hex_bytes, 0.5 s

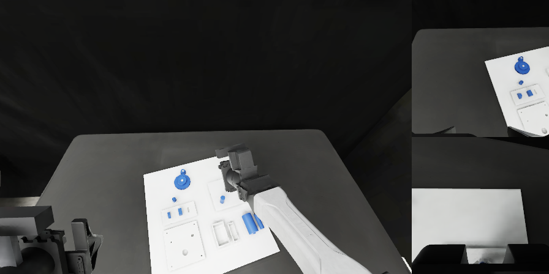R 88 606 277, -20 77 61, 95 0 30, 10. L -255 414 56, -3 65 76, 100 0 3, 74. Camera 642, 1 77 63, 100 -1 0

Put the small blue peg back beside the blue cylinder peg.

8FA7FA75680389A803A5E80080080080080080000E
